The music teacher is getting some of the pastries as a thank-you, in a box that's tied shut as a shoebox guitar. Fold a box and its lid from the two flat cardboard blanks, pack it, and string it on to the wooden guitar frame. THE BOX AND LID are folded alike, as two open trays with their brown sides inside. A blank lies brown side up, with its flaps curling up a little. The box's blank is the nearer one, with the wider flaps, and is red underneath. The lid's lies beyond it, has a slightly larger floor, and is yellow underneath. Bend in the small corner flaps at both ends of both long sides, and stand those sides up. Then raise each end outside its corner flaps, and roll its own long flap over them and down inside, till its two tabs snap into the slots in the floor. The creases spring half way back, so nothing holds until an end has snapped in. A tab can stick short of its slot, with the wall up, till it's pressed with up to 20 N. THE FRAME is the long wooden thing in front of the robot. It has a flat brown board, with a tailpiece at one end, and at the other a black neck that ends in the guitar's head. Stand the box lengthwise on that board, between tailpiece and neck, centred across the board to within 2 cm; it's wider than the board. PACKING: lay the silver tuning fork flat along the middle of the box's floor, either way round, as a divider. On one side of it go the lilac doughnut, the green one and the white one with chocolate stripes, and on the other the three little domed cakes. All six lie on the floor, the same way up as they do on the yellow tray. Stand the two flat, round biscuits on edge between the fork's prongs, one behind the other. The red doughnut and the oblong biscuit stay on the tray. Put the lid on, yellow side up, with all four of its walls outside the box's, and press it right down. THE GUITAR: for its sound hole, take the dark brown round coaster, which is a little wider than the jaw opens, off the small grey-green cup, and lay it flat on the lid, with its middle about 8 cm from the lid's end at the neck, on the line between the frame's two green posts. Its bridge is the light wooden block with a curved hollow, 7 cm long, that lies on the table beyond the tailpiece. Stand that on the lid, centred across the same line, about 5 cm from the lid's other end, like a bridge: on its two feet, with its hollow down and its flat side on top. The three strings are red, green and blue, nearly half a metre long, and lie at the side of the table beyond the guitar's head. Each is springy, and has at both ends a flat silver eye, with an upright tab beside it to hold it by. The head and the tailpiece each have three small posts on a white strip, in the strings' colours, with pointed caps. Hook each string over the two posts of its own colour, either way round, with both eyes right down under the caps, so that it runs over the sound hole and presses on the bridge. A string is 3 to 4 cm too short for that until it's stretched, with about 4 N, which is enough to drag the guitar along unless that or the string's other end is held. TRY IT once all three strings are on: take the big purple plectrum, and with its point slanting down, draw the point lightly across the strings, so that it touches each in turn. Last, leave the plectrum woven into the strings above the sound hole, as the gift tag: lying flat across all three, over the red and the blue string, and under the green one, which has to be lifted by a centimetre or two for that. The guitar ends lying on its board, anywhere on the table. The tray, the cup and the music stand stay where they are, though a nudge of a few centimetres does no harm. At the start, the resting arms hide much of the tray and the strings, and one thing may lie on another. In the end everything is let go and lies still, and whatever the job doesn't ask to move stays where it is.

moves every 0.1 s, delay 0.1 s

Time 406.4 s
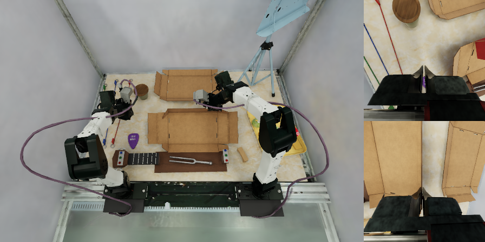C560 R524712387442579518500478598003 L426715385531569566594490466004

R495442520522499500498 L508491518522510493500
R495447520520499500498 L507491516520509494500
R495441520521499500498 L507492516520509494500
R495436518521498500498 L507492516520510493500
R495444515518498500498 L505494514516508494500
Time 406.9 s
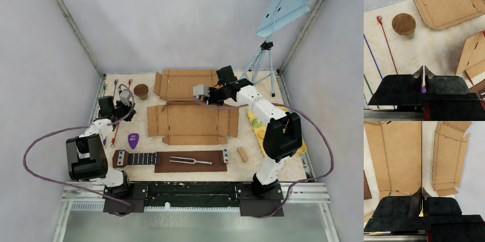C560 R524700390442576529501465594003 L429715388541552575590490457004

R495441515518498501498 L505499512515508494505
R496445513517499500498 L505501511514507494505
R496449512516499500498 L505503508512507494500
R496450512516499500498 L504502508511506494500
R496452511516499501498 L503499508510506495500
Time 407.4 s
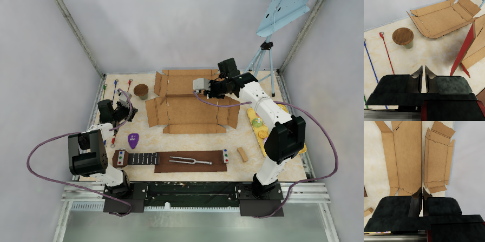C560 R524688393442574535500457590003 L431715391549537579586493449007

R497454510516499501498 L502499507509505496500
R496456510515499501498 L502502505507504496500
R496458509515499501498 L501504503506504496500
R495460510514498501498 L501505502504503497500
R496463509513498501498 L501506503506504496500
